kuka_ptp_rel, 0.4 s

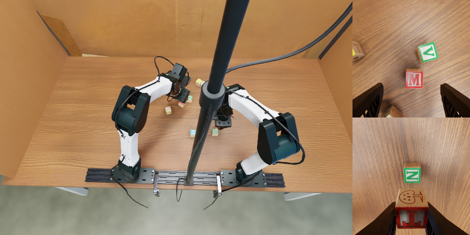R joints 24 87 61 -66 0 -67, 229 -151 102, -1 -2 -100, 100 1 -2, 29. L joints -27 110 79 -33 1 1, 403 37 84, 37 -22 -90, -47 -88 2, 66. Camera -196 30 930, 49 3 -87, 3 -100 -1

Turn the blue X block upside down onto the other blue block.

R: PTP_REL {A1 0.02, A2 -0.07, A3 0.00, A4 0.01, A5 0.00, A6 0.01}
R: GRIP(0.0)
L: PTP_REL {A1 -0.08, A2 0.27, A3 0.34, A4 -0.43, A5 0.05, A6 -0.13}
